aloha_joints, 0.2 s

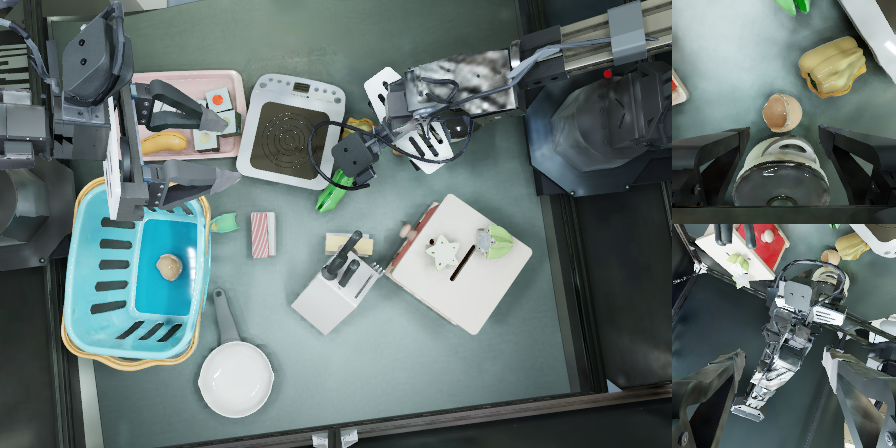R joints -3 -27 32 -3 25 -23, 24 -65 307, 4 85 -52, -91 -18 -38, 61. L joints -3 3 32 -3 57 -30, -26 167 69, -4 5 -100, -88 -47 1, 62. Camera 143 36 774, -6 1 -100, 13 99 0
[-0.046, 0.054, 0.559, -0.048, 0.998, -0.524, 0.98, -0.045, -0.466, 0.556, -0.061, 0.442, -0.396, 0.97]

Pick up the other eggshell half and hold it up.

[-0.047, 0.070, 0.572, -0.049, 0.971, -0.528, 1.00, -0.044, -0.464, 0.554, -0.062, 0.442, -0.394, 1.00]
